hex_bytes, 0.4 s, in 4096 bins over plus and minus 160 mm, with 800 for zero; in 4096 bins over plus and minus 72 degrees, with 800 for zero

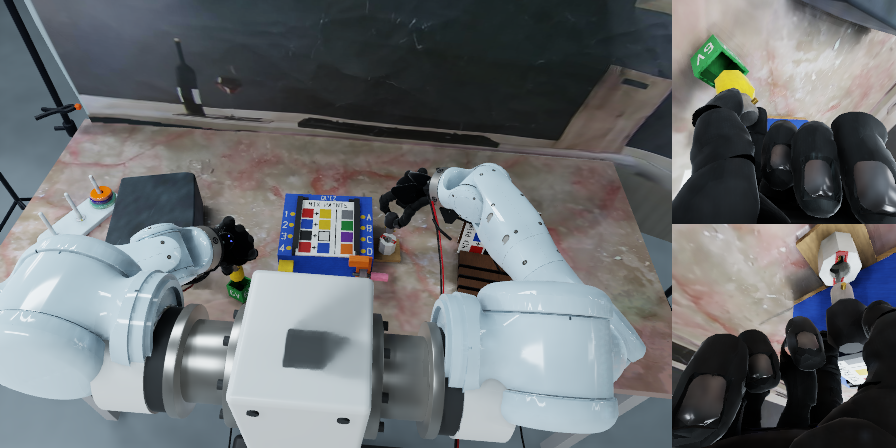R 151 797 675, -37 90 -25, 32 -12 -94, 25, tips -29 -121 202, -5 -158 189, -7 -127 124, 12 -123 117, 18 -112 91. L -184 807 547, 1 100 0, 46 -1 89, 14, tips -2 133 207, 11 146 193, 4 121 123, 13 120 110, 28 119 94. Camera 915, 2 77 64, 100 -3 0

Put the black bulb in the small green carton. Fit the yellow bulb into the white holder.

8008007F8800800800FFF800800800800800800800800800800800800800800800800800800800800800FFF800800800800800800800800800800800800800800800
